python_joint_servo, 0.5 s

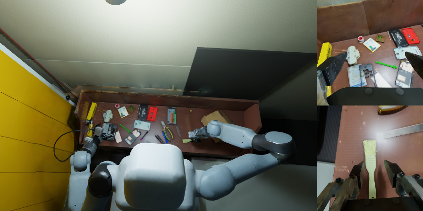R joints 35 26 -117 110 27 -10 -30, 278 -229 42, -6 34 -94, 98 17 0, 40. L joints 122 -72 -73 -136 -25 29 32, 298 341 218, 79 -20 -59, -25 -97 -2, 101. Camera 35 -7 1331, 36 2 -93, 6 -100 0
right.servo_j([0.619, 0.458, -2.041, 1.926, 0.470, -0.173, -0.518])
right.gripper.move(0.040)
left.servo_j([2.121, -1.249, -1.272, -2.368, -0.443, 0.512, 0.554])
left.gripper.move(0.101)

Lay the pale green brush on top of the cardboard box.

right.servo_j([0.594, 0.467, -2.045, 1.910, 0.464, -0.161, -0.500])
